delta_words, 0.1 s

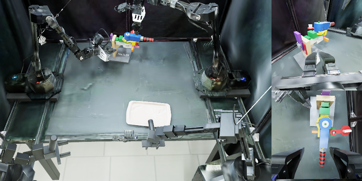R 13 779 1113, -13 99 1, 14 1 99, 59. L -130 911 1095, 80 22 56, 58 -3 -82, 0. Camera 1017, 0 76 65, 100 0 0

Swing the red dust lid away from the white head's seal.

R right 12 up 8 near 5 tipaway 1 tipleft 1 open 1 L right 0 tipaway 0
